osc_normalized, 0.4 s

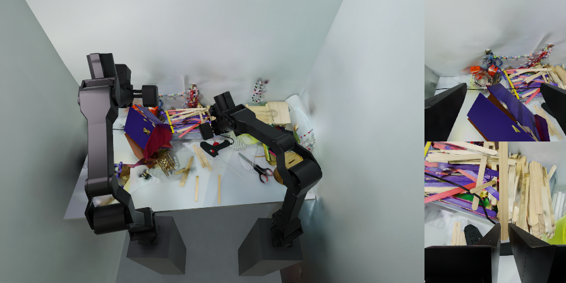R 399 -7 121, 53 25 -81, 43 -90 0, 7. L 351 270 339, 75 -2 -66, -1 -100 2, 86. Camera -178 23 863, 56 -1 -83, 1 -100 2

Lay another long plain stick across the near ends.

[-0.492, 0.053, -0.162, -0.168, 0.089, 0.546, 0.96, 0.000, 0.000, 0.000, 0.000, 0.000, 0.000, -1.00]
